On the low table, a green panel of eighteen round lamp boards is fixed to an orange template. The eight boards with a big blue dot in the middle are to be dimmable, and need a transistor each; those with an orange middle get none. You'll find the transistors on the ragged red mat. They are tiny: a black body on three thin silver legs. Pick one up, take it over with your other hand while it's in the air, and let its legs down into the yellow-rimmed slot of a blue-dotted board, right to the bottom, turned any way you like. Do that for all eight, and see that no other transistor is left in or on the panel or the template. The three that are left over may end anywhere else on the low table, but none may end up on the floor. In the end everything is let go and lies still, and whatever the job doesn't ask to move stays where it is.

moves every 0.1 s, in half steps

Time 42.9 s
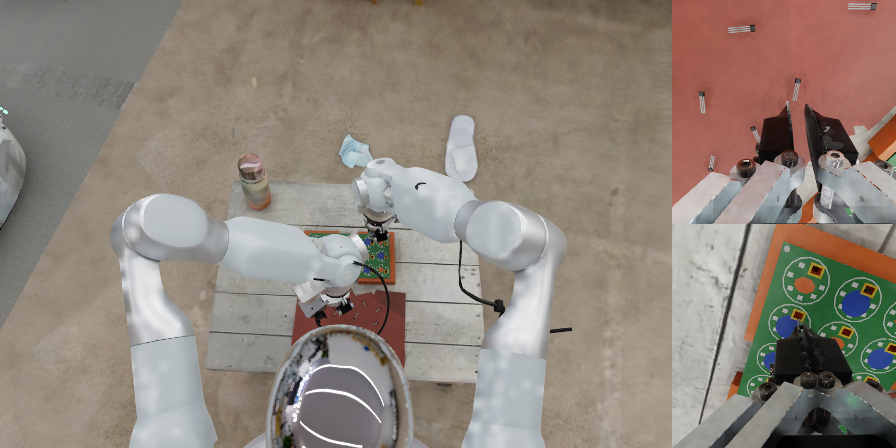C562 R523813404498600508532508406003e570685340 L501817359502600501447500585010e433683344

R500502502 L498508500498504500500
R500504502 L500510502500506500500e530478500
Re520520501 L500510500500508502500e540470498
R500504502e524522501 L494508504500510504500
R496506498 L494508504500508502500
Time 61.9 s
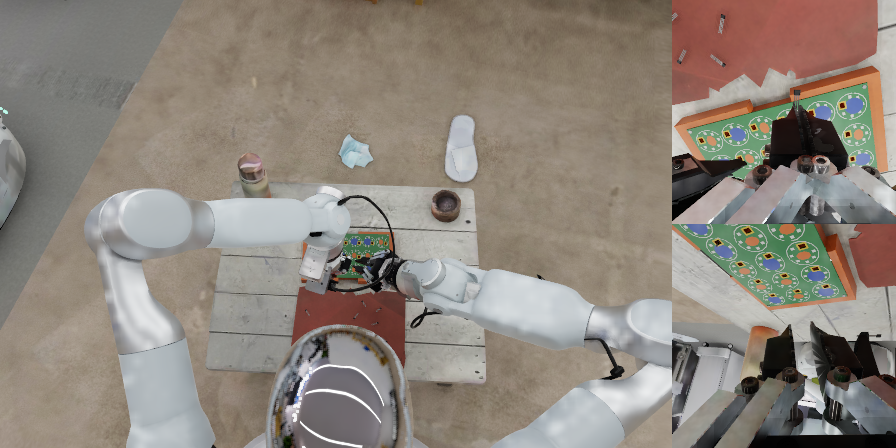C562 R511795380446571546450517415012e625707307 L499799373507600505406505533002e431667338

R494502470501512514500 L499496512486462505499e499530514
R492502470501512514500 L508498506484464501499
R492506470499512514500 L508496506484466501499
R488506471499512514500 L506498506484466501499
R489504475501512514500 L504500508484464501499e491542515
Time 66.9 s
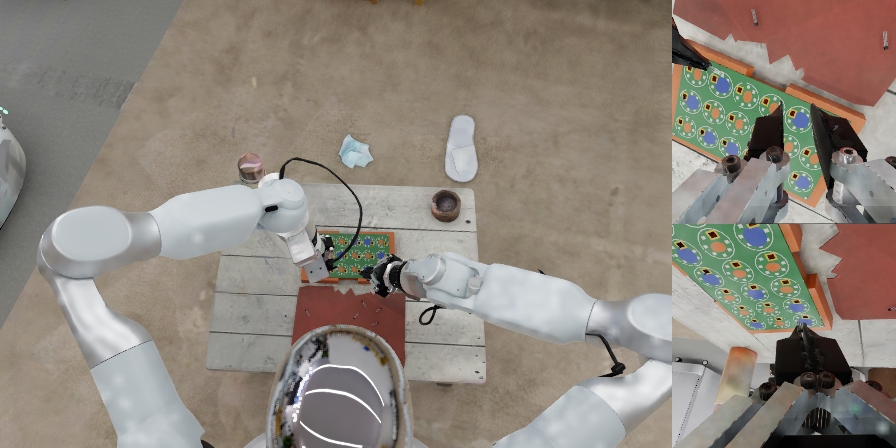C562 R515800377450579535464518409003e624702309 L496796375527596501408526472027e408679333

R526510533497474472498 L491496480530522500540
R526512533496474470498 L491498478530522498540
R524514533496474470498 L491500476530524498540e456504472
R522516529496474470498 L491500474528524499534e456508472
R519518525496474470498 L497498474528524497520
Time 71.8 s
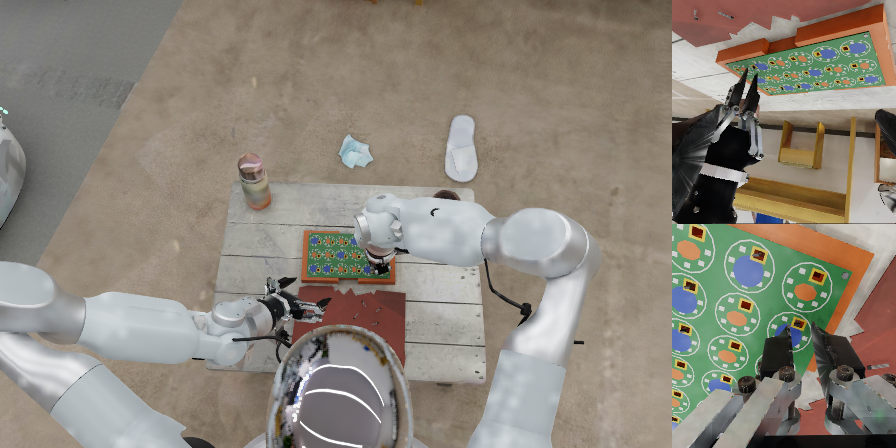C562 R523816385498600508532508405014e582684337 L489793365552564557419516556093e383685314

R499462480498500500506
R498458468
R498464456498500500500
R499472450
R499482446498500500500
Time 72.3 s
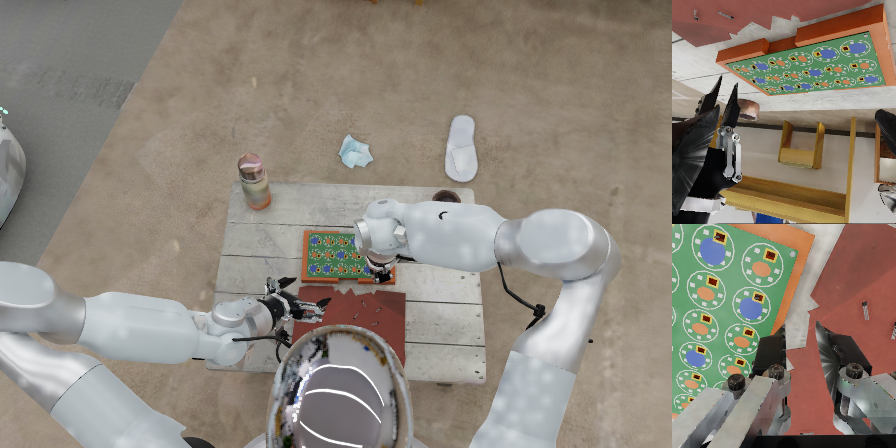C562 R523808375498600506531506405019e586678333 L489793365552564557419516556093e383685314

R497486444
R497494444498498500500
R499500442496498500500e498476492
R499504448e490474495
R504506458
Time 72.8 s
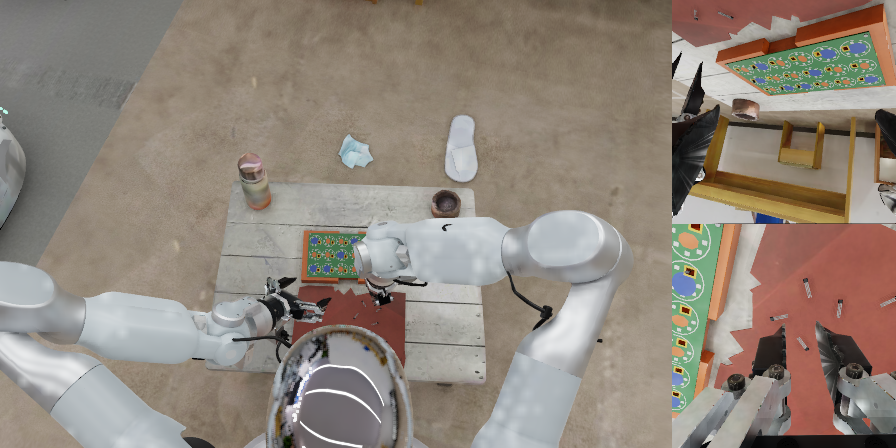C562 R523808362498600504532505405019e587674331 L489793365552564557419516556093e383685314

R502508466498500498500
R500512468
R501514476498500498500e478488503
R501514474e472482503
R503510486498500498500
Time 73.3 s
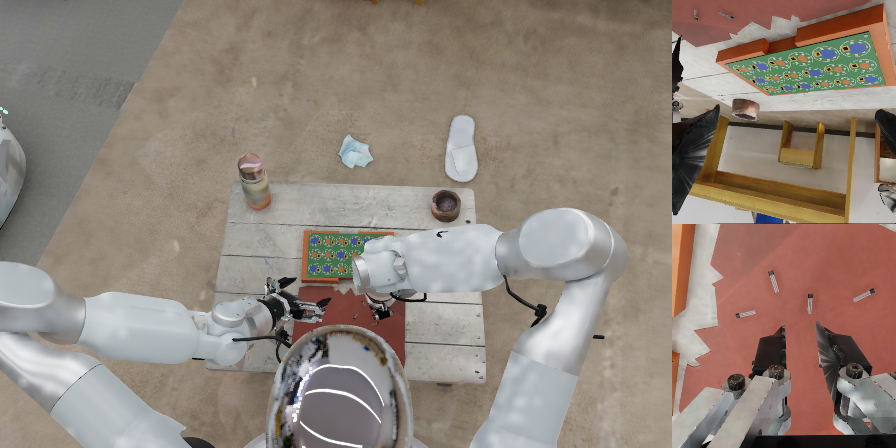C562 R523811356499600502531502405019e584673332 L489793365552564557419516556093e383685314

R501510490
R500510492498500498500
R501512490e476494505
R502512492498500498500e474492505
R504510498
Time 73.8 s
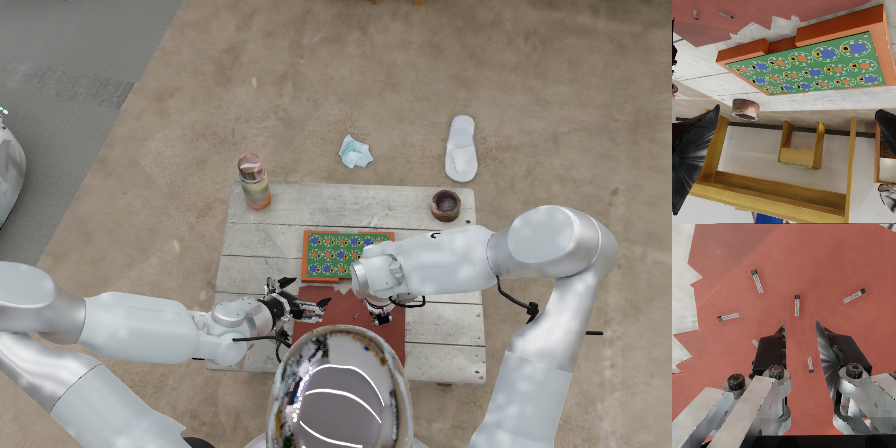C562 R523814353500600500531500405019e581672333 L489793365552564557419516556093e383685314

R500510500500502498500
R500514498
R500510498
hold
hold
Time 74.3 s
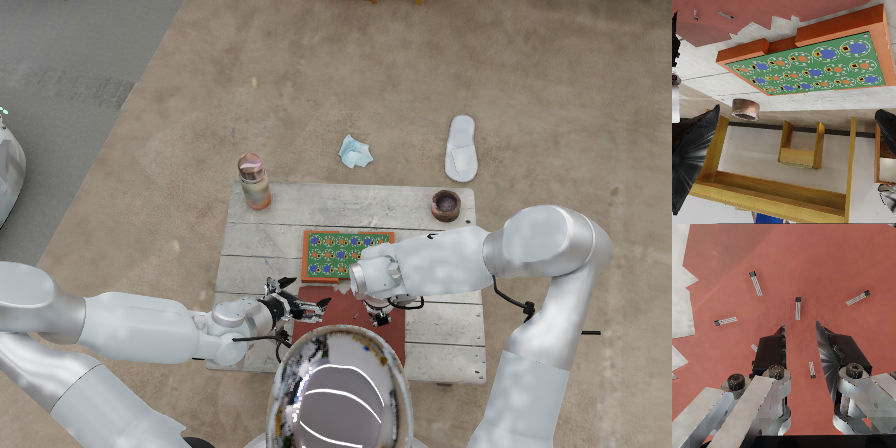C562 R523816353501600500531500405019e580674334 L489793365552564557419516556093e383685314

hold
hold
R502504500500500500490
R500510500500502500490
R500514500500502500492
R500516500
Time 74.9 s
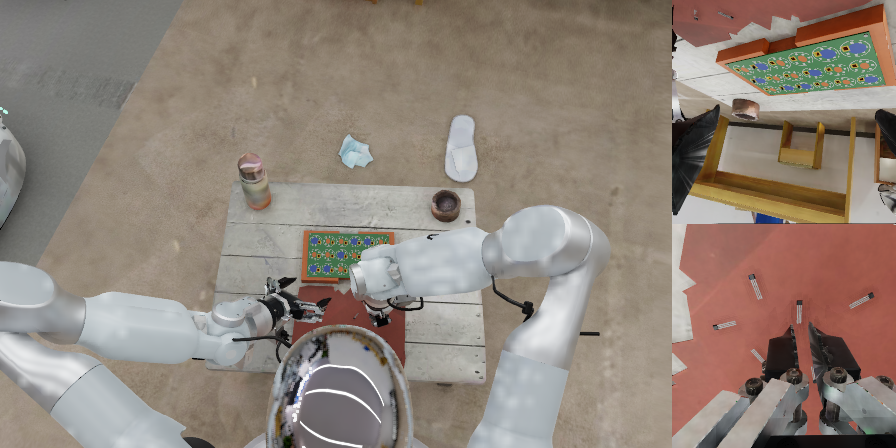C562 R523818353501600500530500405010e580675334 L489793365552564557419516556093e383685314

R502514500
R502514500498502500500e486502505
R500514500e484502505
R500514502
R500510500
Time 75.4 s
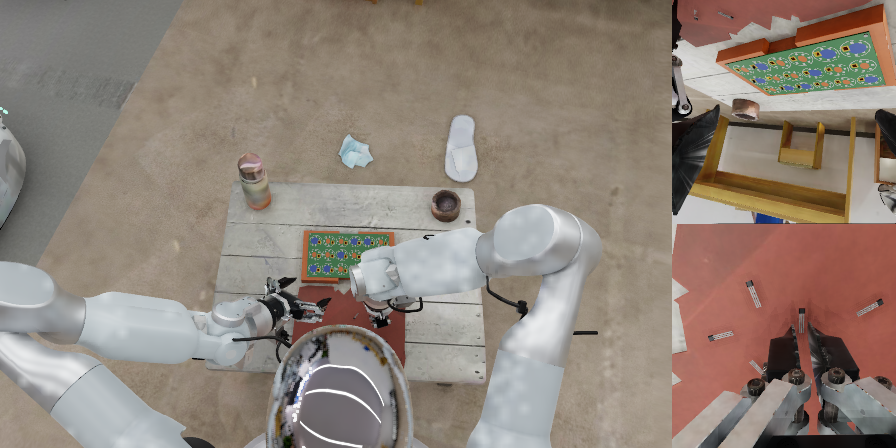C562 R523821354501600500529500404009e578676336 L489793365552564557419516556093e383685314

R500508498
R500506500
R498506500
R498506500
R500500500
hold
R500498500
R500496500
R500494498
R500496498
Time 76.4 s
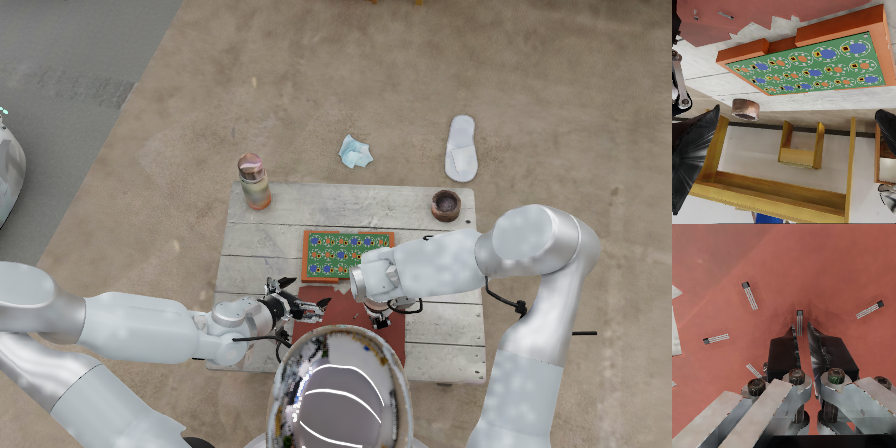C562 R523822353501600499529499404009e578677336 L489793365552564557419516556093e383685314

hold
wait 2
R500500502 L504498500
R498502504 L508498500502502500500
R498502502502502500491 L512496499
R498502500502500500491 L512496499504502500500
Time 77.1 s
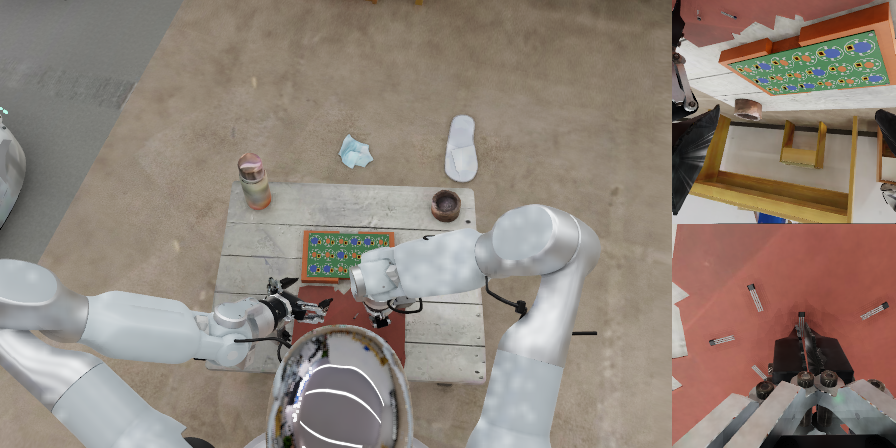C562 R523822354501600501528500404002e578677336 L491793365552564557419515557093e384685315

R498502496 L512494501
R500500498 L512496499504502500500
R498488500498512502500 L512496501504504500500
R498478502498526506500 L512498499504504500500
R497472510500534508500 L510498501
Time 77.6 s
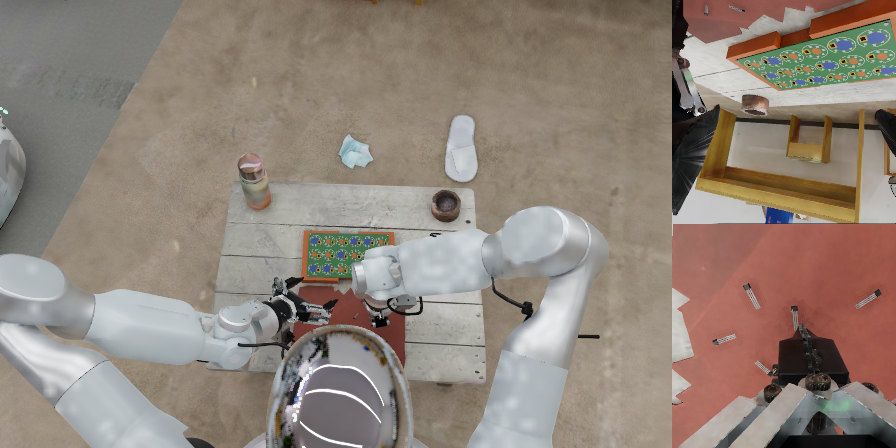C562 R523820354499600500517500401000e581677335 L493793365553562557421513559093e386686317

R497472512500538508500e523482485 L510498501504502500500
R495474516501538510500e511476487 L510496503
R501476520502536508500 L510498503504502500500
R501478522502538506500 L510498503506502500500
R497478518500540508500e511484489 L508500504506504500500
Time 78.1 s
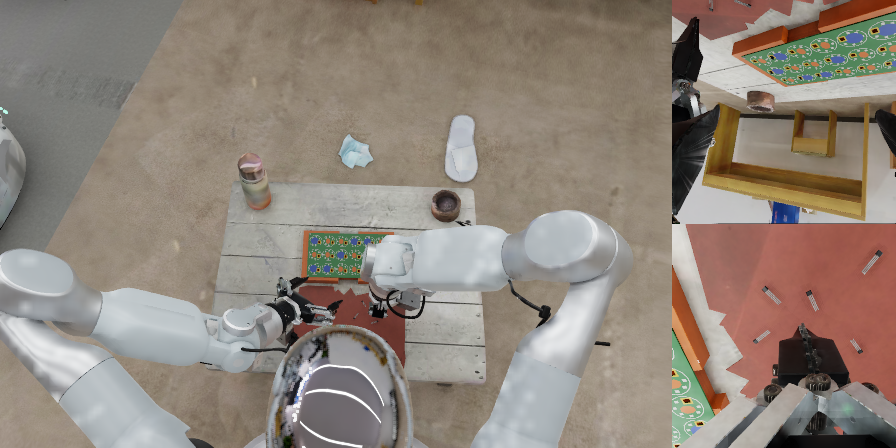C562 R523814357493600502484501401000e587675332 L496792364555560558422512561093e387687320

R493480520500538508500e497476490 L508500504
R503480526502536504500 L508500506504502500500
R499480526502538504500 L508498506
R497480524502540506500e490476493 L508498506504502500500
R493482524500538504500e476466495 L508498506504502500500
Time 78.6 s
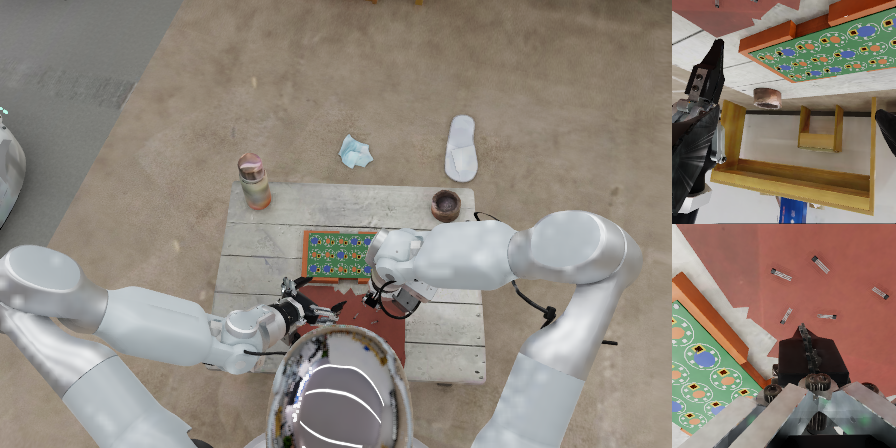C562 R521810362487599505447498415000e588671330 L498792364556558558424510564093e389687322

R501480528502536500500 L508500506504502502500
R498480530502538502500 L510500507506502500500
R495482526500538502500e480480497 L510498507506502500500
R494482528500538502500e474478499 L508500506
R496480530500536498500 L510498507504502500500
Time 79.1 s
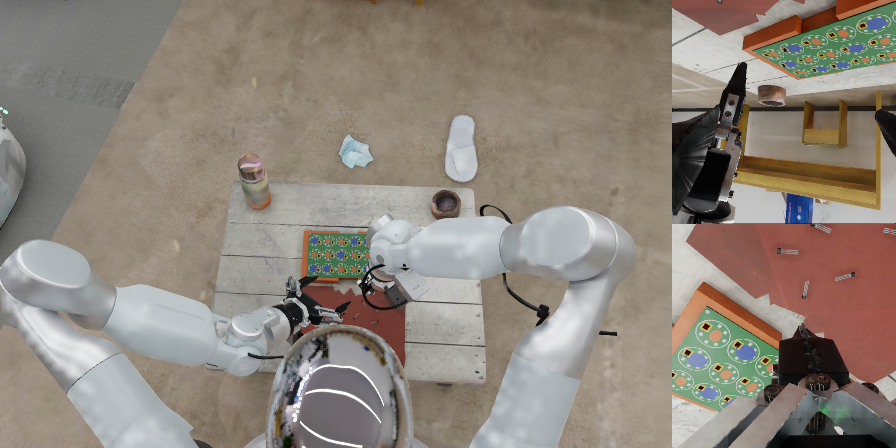C562 R520806367488599509423496437000e584666329 L501792365557557559425508565093e391688324

R495482524500538498500 L510500507e502512504
R491482523500538498500 L510500507504502500500
R491486517496536498500 L513498509506502500500
R491486519494536496500e492510508 L511500509
R493486516492536496500e497518510 L510500507504502500500
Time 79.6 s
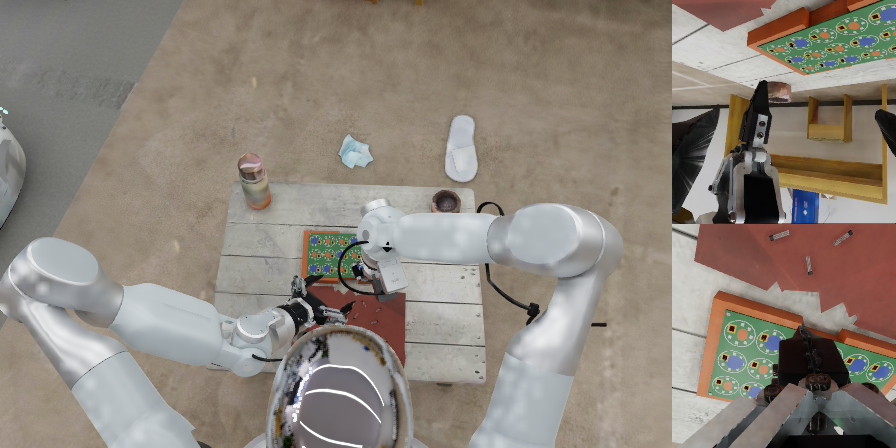C562 R519802372495600508405498468000e579665330 L504793365558555560426506567093e393690326

R486490509488536499500 L511498509
R490492509486536499500 L511500509504502500500
R491490511486536499500e499524512 L511500509506502500500
R492490506486534499500e509532514 L509502510e500516504
R486490501484536501500 L511502509504502500500e498518502
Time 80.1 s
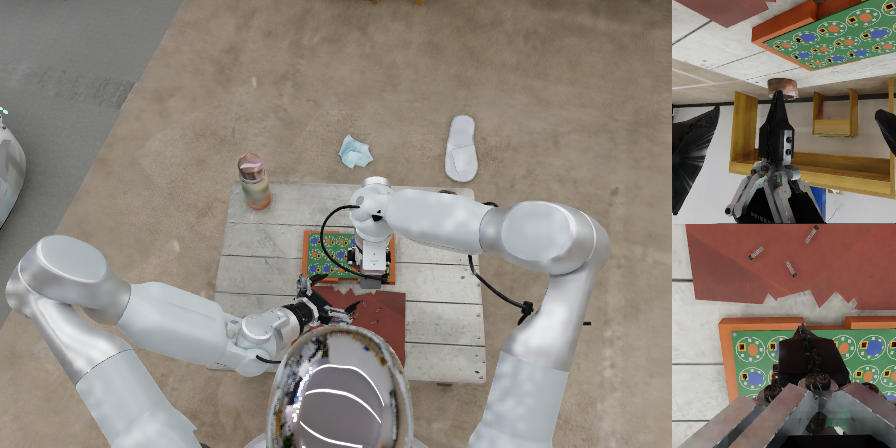C562 R517799372497600494400497504000e578670333 L507793366560553560428504569093e395692328

R490496503482536503500 L509500512
R494500506482534503500e515540513 L509502512504502500500
R500502506482534503500e525550513 L509502512
R494504502480534505500 L509504510506502500500
R496504502480534507500 L509502510506502500500
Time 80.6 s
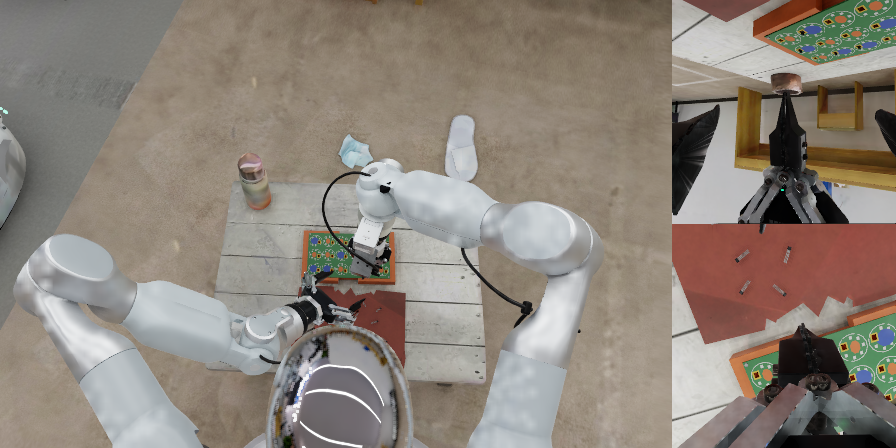C562 R516798372490597479406498535000e580678335 L510794367562550560429502570093e396695330

R496504504482534507500 L507506510
R500502504482534507500e528546505 L507504512504500500500e500516502
R500502504480534509500e532548502 L509504512506502500500e498520500
R496504502481534513500 L505506510
R500506504483534511500 L505506512
